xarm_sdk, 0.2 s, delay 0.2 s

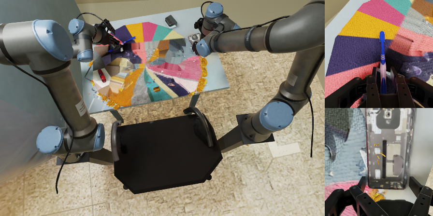R 500 -286 6, 0 0 -100, 26 -96 0, 88. L 599 215 23, 27 -50 -82, -88 -47 0, 31. Camera -194 22 990, 34 -2 -94, -11 -99 -1
right.set_servo_cartesian([500.5, -286.5, 5.8, 179.9, 0.1, 15.3])
right.set_gripper_position(850)
left.set_servo_cartesian([599.1, 215.0, 23.1, -179.9, -35.0, -61.8])
left.set_gripper_position(300)

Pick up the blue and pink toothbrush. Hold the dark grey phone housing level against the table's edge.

right.set_servo_cartesian([500.5, -286.5, 2.7, 179.8, 0.1, 15.4])
left.set_servo_cartesian([599.0, 215.0, 19.0, -180.0, -35.0, -61.6])
left.set_gripper_position(295)
